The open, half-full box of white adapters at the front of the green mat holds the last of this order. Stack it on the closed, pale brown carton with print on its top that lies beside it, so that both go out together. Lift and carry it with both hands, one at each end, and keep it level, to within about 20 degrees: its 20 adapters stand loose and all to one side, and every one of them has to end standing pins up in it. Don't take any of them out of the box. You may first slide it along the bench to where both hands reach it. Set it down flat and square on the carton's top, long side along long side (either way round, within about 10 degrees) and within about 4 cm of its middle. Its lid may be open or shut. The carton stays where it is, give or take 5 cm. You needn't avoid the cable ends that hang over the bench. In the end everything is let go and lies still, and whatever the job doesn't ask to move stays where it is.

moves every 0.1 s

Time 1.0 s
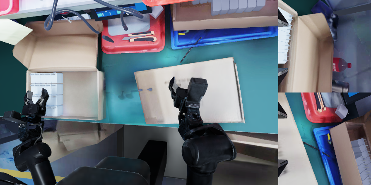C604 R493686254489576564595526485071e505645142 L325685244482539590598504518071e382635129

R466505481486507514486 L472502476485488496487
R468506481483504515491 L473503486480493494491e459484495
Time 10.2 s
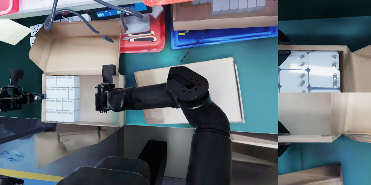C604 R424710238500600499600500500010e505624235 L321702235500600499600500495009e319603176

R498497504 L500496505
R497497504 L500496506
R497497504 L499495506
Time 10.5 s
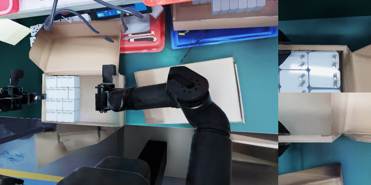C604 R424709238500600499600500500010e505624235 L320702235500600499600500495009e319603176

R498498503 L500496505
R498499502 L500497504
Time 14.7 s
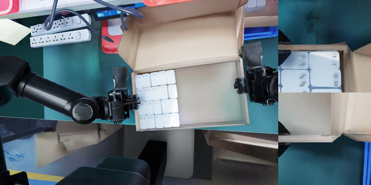C604 R548696250499600500599500513010e575587199 L446688234499600499600501507010e370597247

R499504498 L501504502
R499503499499500500523 L501504502501499499514
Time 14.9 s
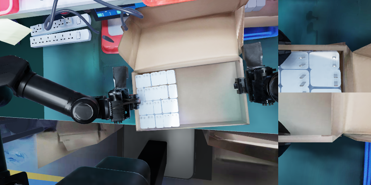C604 R548696250499600500599501513011e575587200 L446688234499600500600501507010e370597247

R499502499499500500523 L501503502501500499508
R500502498500500500518 L500503501500500499505
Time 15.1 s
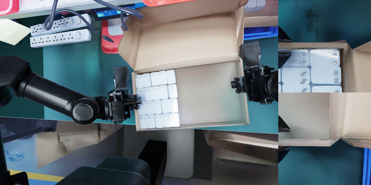C604 R547696250499600500599501513028e575587200 L447688234500600500600500507018e370597247

R503502497500501500505 L497503502
R503501496 L497503503
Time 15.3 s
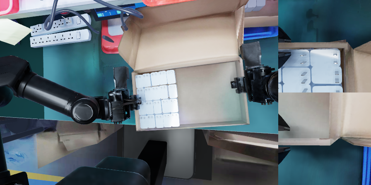C604 R547696250499600500599501513031e575587200 L447688234500600500600500507017e370597247

R502502497 L497503503
R502501498 L498503502
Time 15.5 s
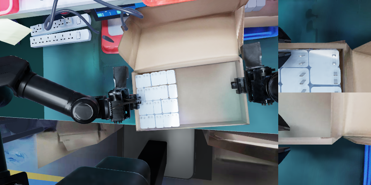C604 R547697250499600500599501513031e575587200 L447688234500600500600500507017e369597247

L498502501
hold
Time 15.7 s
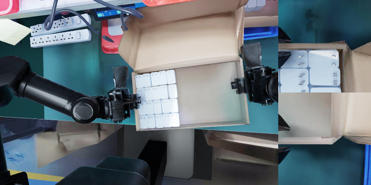C604 R548697250499600500599501513031e575587200 L447689234500600500600500507017e369598247

hold
hold
hold
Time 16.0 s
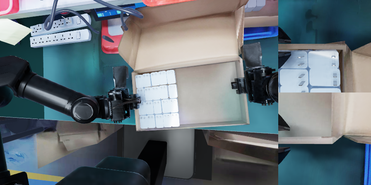C604 R548697250499600500599501513031e575587199 L446689234500600500600500507017e369598247

R500493500500500500514 L500493500500500500505
R500486500500500500514 L500486500500500500505
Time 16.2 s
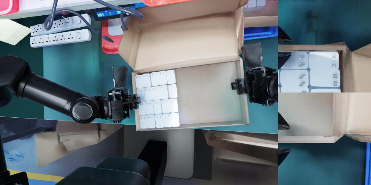C604 R548696249499600500599501512036e575587199 L446688234500600500600500507018e369597247

R499472502500500500539 L501474500501500500540
R499461502500500500532 L501467501501500500539
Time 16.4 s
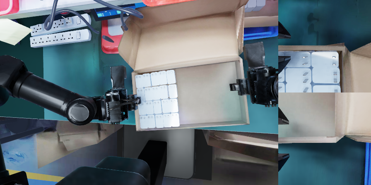C604 R548691248499600498599501512054e576586198 L446684234499600500600501508033e368595247

R500462505502499500540 L502469501500500499540
R500468505502499500537 L502475502500500499540
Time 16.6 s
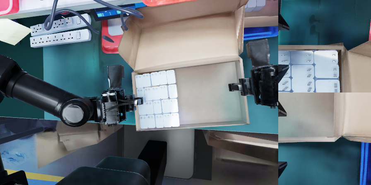C604 R548682249499600499599501513087e577583195 L446677234499600499600501508069e367592248

R499482503501500500527 L501486501501500500540
R500493503501500500512 L502494500501500500530
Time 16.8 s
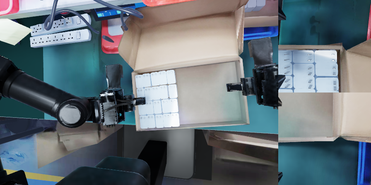C604 R548680249499600499599501512104e577582194 L446675235499600500600501508091e366591248

R499498501 L501498499500500500515e499504499
L501499499500501500505e498504499
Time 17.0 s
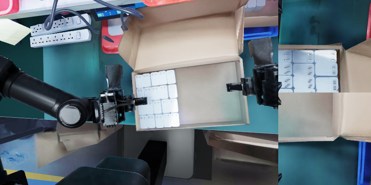C604 R548680249499600500599501512106e577582194 L446674235499600500600501507107e366592248

hold
hold
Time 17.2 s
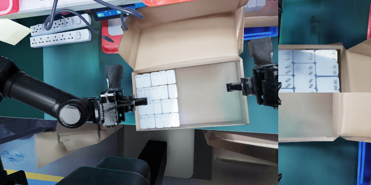C604 R548679249499600500599501512106e577582194 L446674234499600500600501507107e366592247

hold
hold
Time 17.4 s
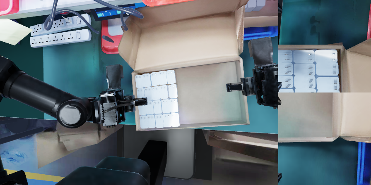C604 R548679249499600500599501512106e577582194 L446674234499600500600501507107e366592247

hold
hold
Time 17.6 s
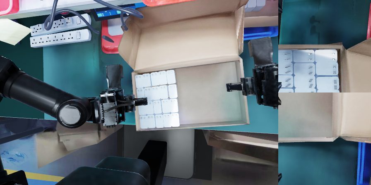C604 R548679249499600500599501512106e577582194 L446674234499600500600501507107e366592247

hold
hold
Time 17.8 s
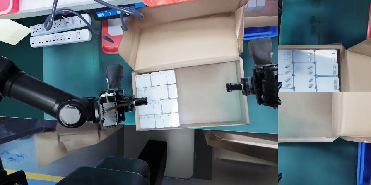C604 R548679249499600500599501512106e577582194 L446674234499600500600501507107e366592247

hold
hold
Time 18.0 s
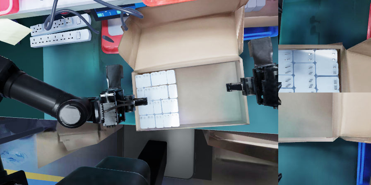C604 R548679249499600500599501513106e577582194 L446674234499600500600501507107e366592247

hold
hold
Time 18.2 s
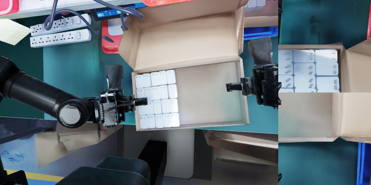C604 R548679249499600500599501513106e577582194 L446674234499600500600501507107e366592247

done
